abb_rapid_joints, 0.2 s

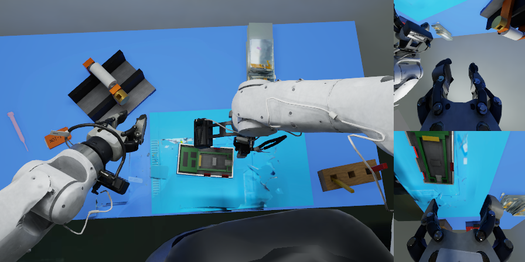R joints -147 81 117 -95 13 -14 33, 394 -125 70, 2 4 -100, 99 -17 1, 103. L joints 19 -21 -12 -127 -175 -18 26, 433 118 245, 58 -55 -60, 60 79 -15, 37. Camera 191 26 1005, 25 -5 -97, -19 -98 0
T_ROB_R: MoveAbsJ [-147.2,80.6,117.3,-95.3,12.7,-13.6,33.0], vmax, fine, tool0;
T_ROB_R: g_MoveTo 103.0;
T_ROB_L: MoveAbsJ [18.9,-21.4,-11.7,-126.5,-175.3,-18.4,26.0], vmax, fine, tool0;
T_ROB_L: g_MoveTo 37.3;

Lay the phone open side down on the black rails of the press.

T_ROB_R: MoveAbsJ [-149.9,82.7,122.1,-94.9,15.0,-9.9,36.3], vmax, fine, tool0;
T_ROB_R: g_MoveTo 103.9;
T_ROB_L: g_MoveTo 35.7;
